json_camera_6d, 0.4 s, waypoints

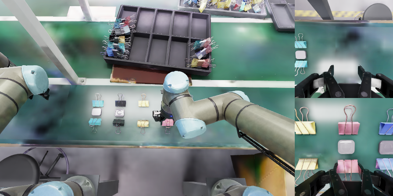R 93 112 767, 2 51 86, 100 0 -3, 52. L -460 -6 705, 1 43 90, -100 -1 1, 65. Camera 777, 0 -43 -90
{"right": {"position": [0.093, 0.112, 0.767], "rotation": [0.017, -0.858, 0.513, 1.000, 0.004, -0.027], "gripper": 0.052}, "left": {"position": [-0.460, -0.006, 0.705], "rotation": [-0.017, 0.905, -0.425, -1.000, -0.013, 0.012], "gripper": 0.065}}

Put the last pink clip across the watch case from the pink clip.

{"right": {"position": [0.094, 0.116, 0.773], "rotation": [0.018, -0.857, 0.515, 1.000, 0.004, -0.028], "gripper": 0.012}, "left": {"position": [-0.460, -0.006, 0.705], "rotation": [-0.017, 0.905, -0.425, -1.000, -0.013, 0.011], "gripper": 0.065}}
